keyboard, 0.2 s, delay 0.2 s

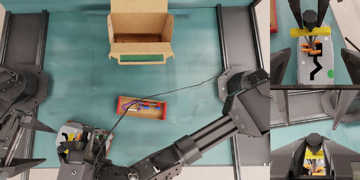R -173 428 -73, -88 43 21, 22 -3 97, 18. L -226 438 -65, 71 67 -21, -28 0 -96, 69. Camera 681, 2 98 19, 100 -2 0

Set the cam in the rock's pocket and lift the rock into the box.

R> a1 f1 s2 x18
